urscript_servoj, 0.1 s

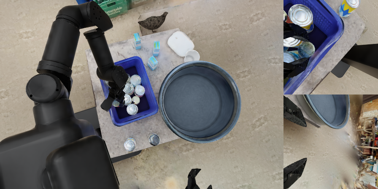R joints 7 -8 -19 -116 12 46 41, 482 -348 205, 78 19 -59, 25 -97 1, 95. L joints 102 115 39 -129 -17 17 -37, 106 198 86, -25 -22 -94, -65 76 0, 49. Camera 239 81 1113, 4 11 -99, 95 -30 1
servoj([0.1247, -0.1356, -0.3306, -2.0175, 0.2043, 0.8110, 0.7144]) # right
rq_move(0) # right
servoj([1.7803, 2.0095, 0.6725, -2.2560, -0.2888, 0.2901, -0.6514]) # left
rq_move(122) # left

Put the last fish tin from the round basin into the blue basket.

servoj([1.7938, 2.0264, 0.6759, -2.2394, -0.2839, 0.2891, -0.6387]) # left
rq_move(225) # left
